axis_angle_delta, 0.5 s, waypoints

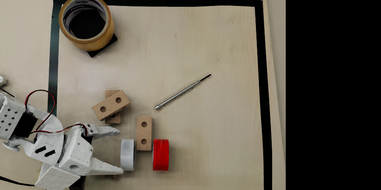R 240 -112 62, 79 -38 -48, -1 -79 61, 63. Camera 286 -73 549, -1 14 -99, 100 1 -1

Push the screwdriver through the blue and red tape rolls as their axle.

position: 1.5 2.2 3.7; rotation: 0.83 0.56 0.01 11.8; gripper: 5.3
